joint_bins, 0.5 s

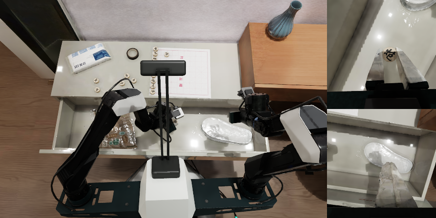R joints 6 61 -10 -23 -4 -3, 236 -318 371, 48 4 -88, 9 -100 0, 0. L joints -50 136 -58 -46 7 32, 255 -58 190, 24 -55 -80, -92 -40 0, 24. Camera -27 -2 1230, 32 0 -95, -4 -100 -1

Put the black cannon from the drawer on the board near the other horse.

128 128 128 128 128 128 0 124 68 114 203 132 126 40
